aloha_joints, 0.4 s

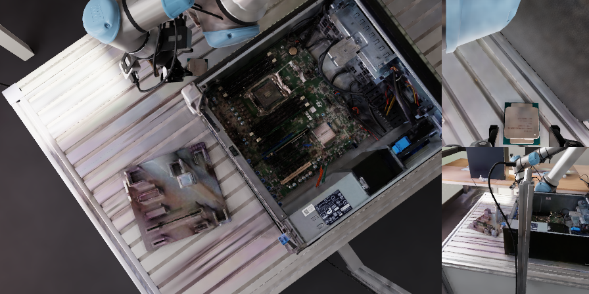R joints -15 -120 151 -97 -80 20, 143 -153 54, 25 33 -91, 80 -61 0, 51. Camera 417 -251 1092, -6 4 -100, 58 82 0
[-0.261, -2.100, 2.631, -1.692, -1.397, 0.355, 0.59]

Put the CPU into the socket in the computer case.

[-0.221, -2.061, 2.725, -1.830, -1.380, 0.392, 0.59]
